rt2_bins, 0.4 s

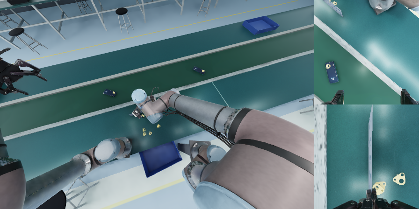R 302 133 79, 11 4 -99, -93 -34 -11, 2. L 271 612 438, 0 0 -100, -87 50 0, 88. Camera 61 5 778, 38 5 -92, 6 -100 -3

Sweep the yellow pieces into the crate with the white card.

0 112 122 128 128 128 128 254 128 128 128 128 128 128 0
